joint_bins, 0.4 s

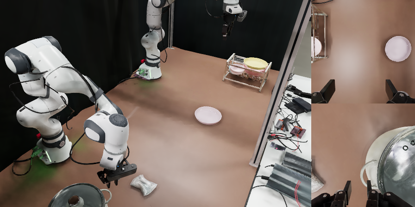R joints -8 0 2 -134 -13 130 30, 477 -607 182, -9 -15 -98, -47 -86 18, 31. L joints 0 3 -5 -86 1 91 -5, 581 489 489, 5 0 -100, 1 -100 0, 88. Camera 983 -1078 1122, -41 69 -60, 86 51 0

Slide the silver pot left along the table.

127 132 127 126 127 134 128 90 128 128 128 128 128 128 128 255
